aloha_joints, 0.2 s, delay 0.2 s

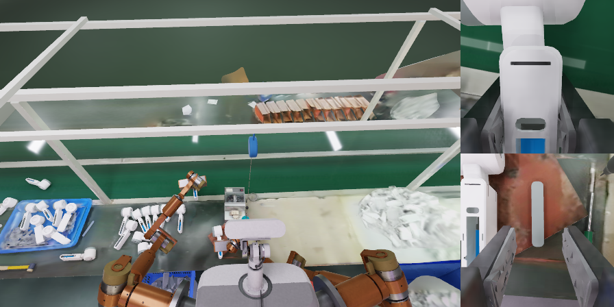R joints 163 -116 -123 -89 -16 116 45, 282 66 125, 38 3 -92, 8 -100 0, 25. L joints 6 83 -62 -74 -13 101 -51, 634 277 100, 32 7 -94, 19 -98 -1, 18. Camera -113 63 1297, 65 -1 -76, -3 -100 -1
[0.111, 1.446, -1.089, -1.285, -0.234, 1.762, -0.889, 0.22, 2.838, -2.019, -2.142, -1.553, -0.282, 2.023, 0.793, 0.30]

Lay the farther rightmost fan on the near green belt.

[-0.065, 1.459, -1.083, -0.862, -0.286, 1.516, -0.775, 0.08, 2.838, -2.019, -2.142, -1.553, -0.282, 2.023, 0.793, 0.30]
